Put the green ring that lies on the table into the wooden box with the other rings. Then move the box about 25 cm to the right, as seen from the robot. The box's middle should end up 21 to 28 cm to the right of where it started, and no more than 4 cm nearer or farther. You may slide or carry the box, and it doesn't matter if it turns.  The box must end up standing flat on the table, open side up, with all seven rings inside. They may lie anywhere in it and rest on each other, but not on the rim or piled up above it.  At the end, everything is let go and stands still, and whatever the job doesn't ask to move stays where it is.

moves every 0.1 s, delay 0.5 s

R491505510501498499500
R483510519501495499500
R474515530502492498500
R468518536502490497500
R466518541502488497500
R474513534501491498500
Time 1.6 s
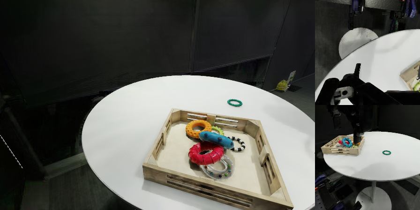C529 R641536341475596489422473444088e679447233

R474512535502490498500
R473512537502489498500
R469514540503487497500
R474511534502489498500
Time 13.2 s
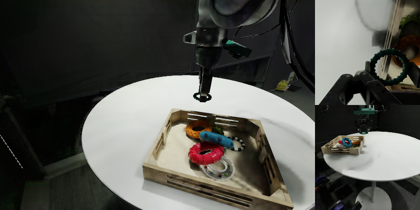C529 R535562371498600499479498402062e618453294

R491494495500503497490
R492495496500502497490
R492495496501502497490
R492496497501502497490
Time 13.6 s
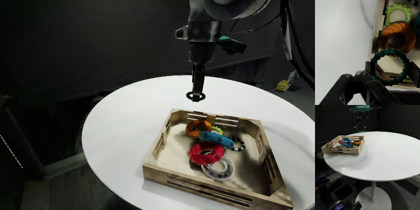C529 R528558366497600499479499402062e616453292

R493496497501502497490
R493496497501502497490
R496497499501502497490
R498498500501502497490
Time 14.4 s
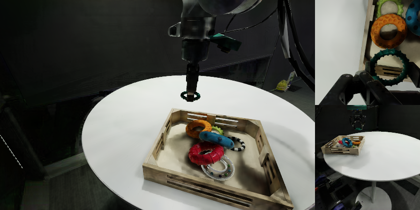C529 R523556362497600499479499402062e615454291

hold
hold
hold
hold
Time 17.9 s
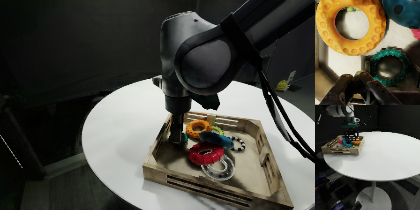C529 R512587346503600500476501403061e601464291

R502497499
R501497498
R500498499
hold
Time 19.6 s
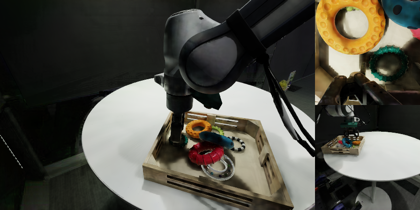C529 R512584346499600501476500403074e603462291

R559490510500502498500
R546498506
R544500507501501498500
R543500508502502499500
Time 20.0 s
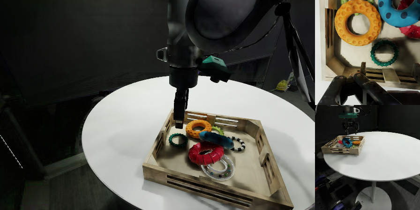C529 R515567348498600500475499403074e610455289

R547499511502502499500
R538498510
R540497511502501500500
R542498512503502500500
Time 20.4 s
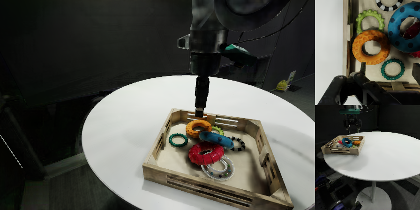C529 R530562351499600498472498404074e620449287

R548499513503502500500
R539498511
R536502510
R532505509
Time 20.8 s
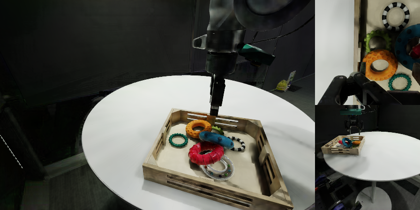C529 R541563353500600497469497405074e626446286

R530508509502500499500
R527508510
R522506509
R515507508503499499500
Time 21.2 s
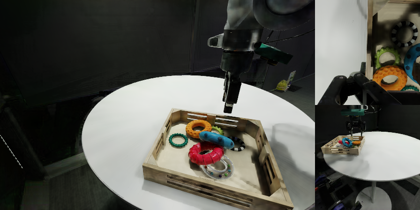C529 R552563356499600498466498406074e631444284

R509507507503499499500
R506508506503499499500
R505508506503499499500
R504509507
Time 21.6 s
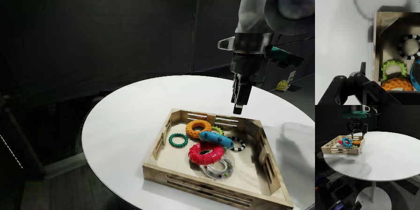C529 R560566357499600497465497406074e634443284

R504510508
R503509509
R503508509
R502506510
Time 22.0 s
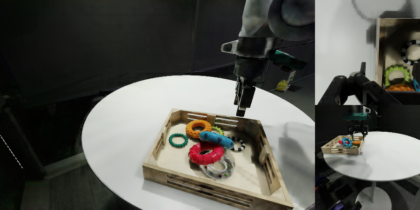C529 R562568357499600498465497406074e635443284

R502504510
R502503510
R501503510
R501503510
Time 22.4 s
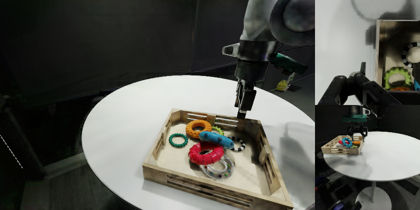C529 R563570356499600498465498406074e635443284

R501503509
R500502507
R499501504
R497499502
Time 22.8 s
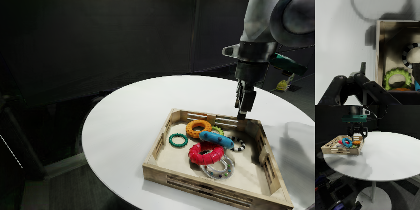C529 R563570356499600498465498406074e635443284

R497499501
R498499500
hold
hold
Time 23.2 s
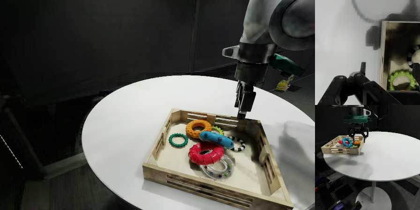C529 R564571359500600500465500406074e634443285

hold
hold
hold
R501506499499500500467
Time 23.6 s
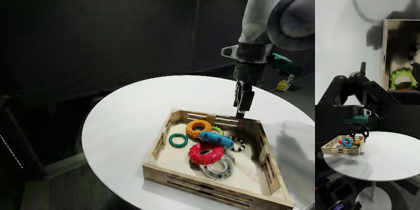C529 R564571359500600500466500406074e634443285

R500512499499500500467
R500512499499500500471
R499514499500500501481
R498514500500500501492
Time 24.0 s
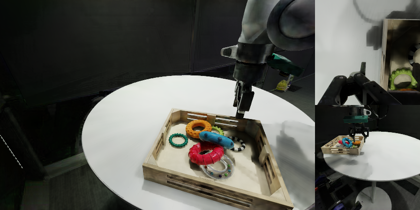C529 R563571359500600500466500406074e633443285

R498513500
R498513499
R498509499
R497508499
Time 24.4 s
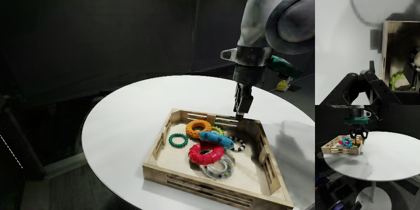C529 R564574359501600500466500406045e632444286

R497508499
R497509498
R497507498
R497505498
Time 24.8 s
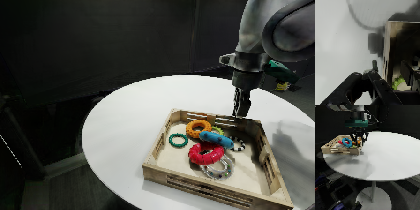C529 R564577359502600500466501406041e630445287

R497503498
R497502498500501503500
R497501497500501503500
R498501497499501503500
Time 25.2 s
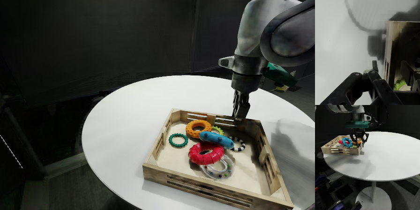C529 R564579359502600500466501406041e629445288

R499501496
R500501497
R500501498
hold
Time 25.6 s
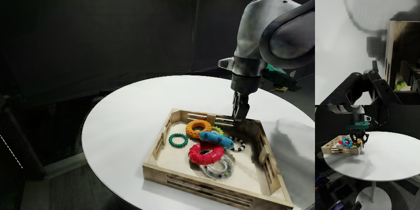C529 R564580360502600500466501406041e629446288

hold
hold
hold
hold
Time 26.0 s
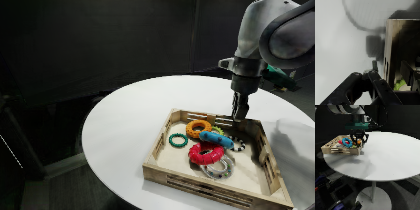C529 R563580359500600500466500406041e629446288

hold
hold
hold
hold
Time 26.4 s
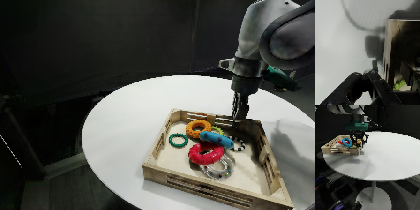C529 R564581359500600500465500406041e629446288

R500498500500500500460
R500498500500500500460
R500498500500500500462
R501499499500500500473
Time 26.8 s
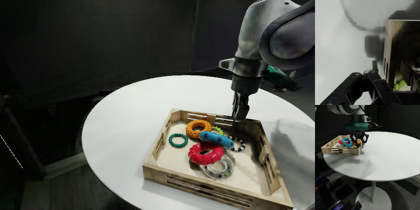C529 R564581359500600499465499406041e629446288

R501500499500500500483
R501500499500500500490
R501500499500500500490
R501500499500500500490
